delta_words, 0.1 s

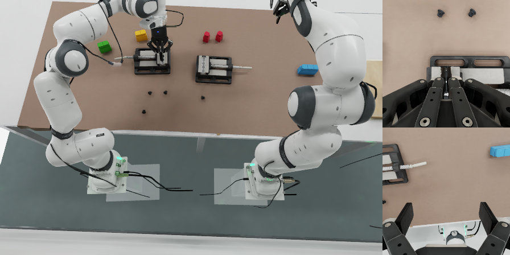R 407 824 717, 1 100 -8, 99 -2 -16, 88. L -145 1087 733, 1 88 -48, -100 0 -3, 4. Camera 1177, 1 95 31, 100 -1 0

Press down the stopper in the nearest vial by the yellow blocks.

L right 1 down 13 away 1 close 1
